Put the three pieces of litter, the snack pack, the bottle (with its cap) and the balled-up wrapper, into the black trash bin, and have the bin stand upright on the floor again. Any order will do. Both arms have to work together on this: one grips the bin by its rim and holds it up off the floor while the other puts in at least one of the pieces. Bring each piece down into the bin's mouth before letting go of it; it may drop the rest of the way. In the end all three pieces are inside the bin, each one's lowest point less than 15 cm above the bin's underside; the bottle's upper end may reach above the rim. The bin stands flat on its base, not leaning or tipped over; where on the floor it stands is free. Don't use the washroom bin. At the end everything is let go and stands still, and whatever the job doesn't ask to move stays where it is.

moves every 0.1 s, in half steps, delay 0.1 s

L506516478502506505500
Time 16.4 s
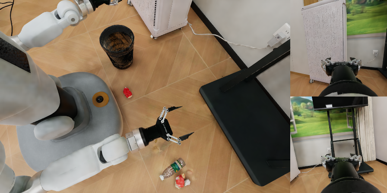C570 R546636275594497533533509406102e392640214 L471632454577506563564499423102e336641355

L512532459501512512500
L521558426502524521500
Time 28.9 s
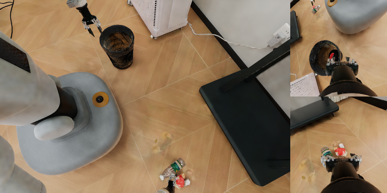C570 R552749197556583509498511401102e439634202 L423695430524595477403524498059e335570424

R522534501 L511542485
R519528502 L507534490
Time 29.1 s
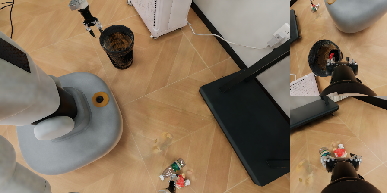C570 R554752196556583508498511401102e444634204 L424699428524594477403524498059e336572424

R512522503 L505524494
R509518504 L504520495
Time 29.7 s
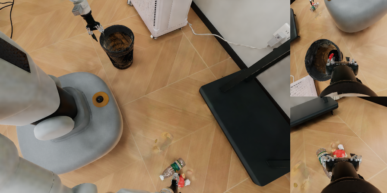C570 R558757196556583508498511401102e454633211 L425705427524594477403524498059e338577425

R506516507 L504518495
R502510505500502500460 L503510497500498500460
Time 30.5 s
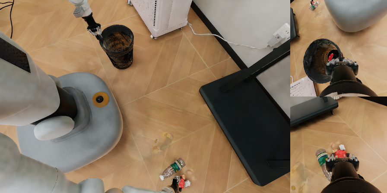C570 R559758197556582508497511401057e458633213 L426707426523594477403523498012e339578424

R497502501502500501460 L500502500500500500489
R499502502
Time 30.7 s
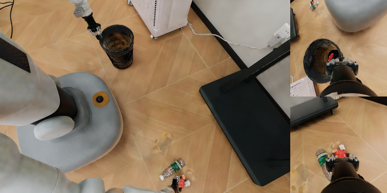C570 R559758197556582508497512401057e458632214 L426707426523594477403524498012e339578424

hold
hold
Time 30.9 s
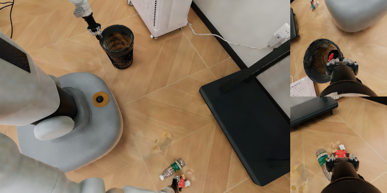C570 R559758197556583508497512401057e458632214 L426707426523594477403524498012e339578424

hold
hold
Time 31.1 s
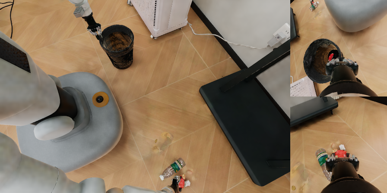C570 R559758197556583508497512401057e458632214 L426707426523594477403524498012e339578424

R499478506500498500490 L502476496
R501454512498494499490 L505452494
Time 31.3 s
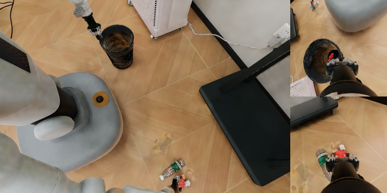C570 R558758198555583509497512401057e455633212 L425706426522595477403522498012e338577424

R510414527498484495490 L529428480501508498490
R518386541500478491490 L554416468502514496490
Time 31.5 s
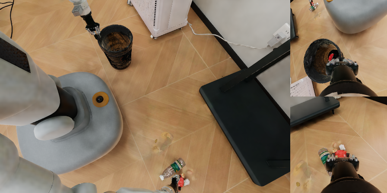C570 R557752201554583511502512401057e448633206 L425701424520595477402520500012e338576425

R522374557499472488490 L579428444499518493490
R520376562498468490490 L587444435499522493490
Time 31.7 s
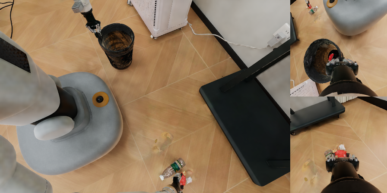C570 R559740206556582516511511401057e442632200 L430694420519595475402521505012e339577425

R521378569498466490490 L596466421498524495490
R522380572498464490490 L600476416501526494490
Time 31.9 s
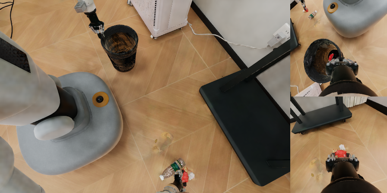C570 R561729213555580522523511403057e440629194 L438692412517595473403521514012e343582425

R518384576500464491490e513444444 L598482411501526494490
R516386576498464490490e523438445 L592484406498526495490
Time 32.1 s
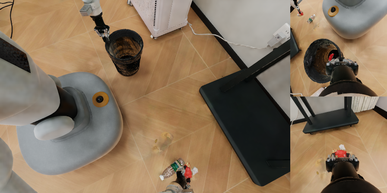C570 R563718222555579529535511407057e440624189 L447691403515595472405522523012e350589425

R507388576495460491490 L581488401497526497490e577572485
R500390581497460492490 L574490397499528497490e581564482
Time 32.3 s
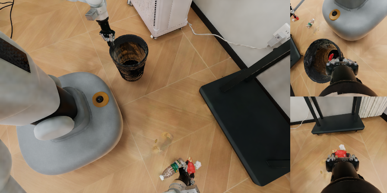C570 R563707229552578536547508412057e442618185 L454691393512595471408521532012e358596424

R491392582498462490490 L571488394498528495490
R486394584498460490490 L569488393498528495490
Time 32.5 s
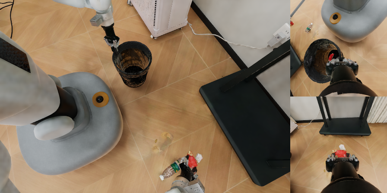C570 R563697238549576542559506419057e444613181 L460691383510595469411522541012e366602422

R470400585498458490490e529420461 L561490392499526497490
R466400583498460490490e531414461 L557490390499526497490
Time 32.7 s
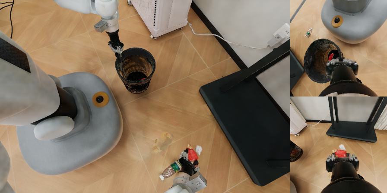C570 R560687247545575549570505429057e447606178 L465691372507595468416522549012e374607419

R449410582497460492490 L556490389499526497490e600508480
R441414585498460490490 L553492390499528497490e604496480
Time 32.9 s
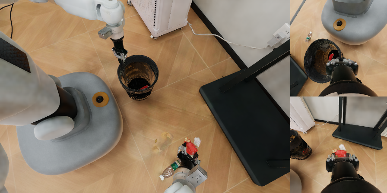C570 R555678255540574554579502439057e449599175 L470691360504594467420523556012e384609416

R430422585498460490490 L551492394501528498490
R420428582500460491490e516432481 L548492392501526498490
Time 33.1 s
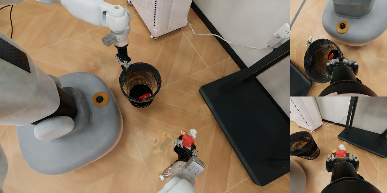C570 R549671264534573559587499450057e450594173 L475691350501595468426522564012e394610413

R412438581500460491490e516432483 L542492398499524497490e593490466
R407446578497460492490 L537492409498522499490e589476470
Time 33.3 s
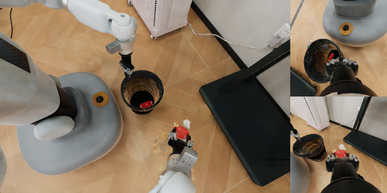C570 R540664272528572563593497463057e452588171 L478691338498594467432523570012e403609409

R403460585497458492490 L529492441501516498490
R404470588498456490490 L522494457501510498490
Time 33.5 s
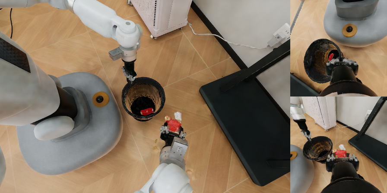C570 R531661280521573565597494477057e453586171 L481690332496594467437523574012e409608407

R407494591500454491490 L514494480e531472499
R413514594502452490490 L510492492e524462511
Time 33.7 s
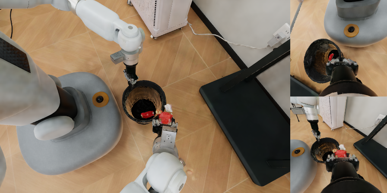C570 R521660289512573567599490493057e455589173 L481691328495594467438523575012e413607406

R426544589502452492490 L511492505
R436564581502454492490 L506496507
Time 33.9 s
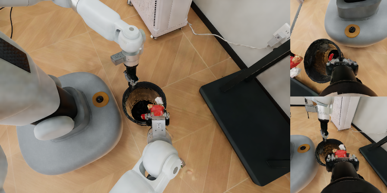C570 R513665298503573568598486511057e457596177 L482690329495595468438522575012e414604406

R457568564501464494490 L504494500
R471568548500472496490 L506492501e512468512
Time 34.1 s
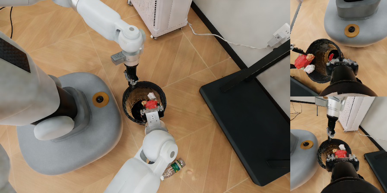C570 R508672305495573568596484524057e460603182 L482691329495595468438522575012e415603407

R486550531501482498490 L505492498e514464513
R491536520501488498490 L504496506
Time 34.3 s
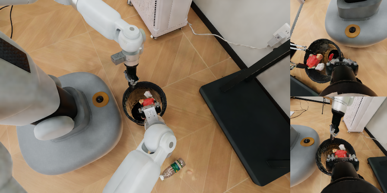C570 R506678309490573568593483531057e461607186 L483689329496595468438523575012e416601407

R500516509
R500504504
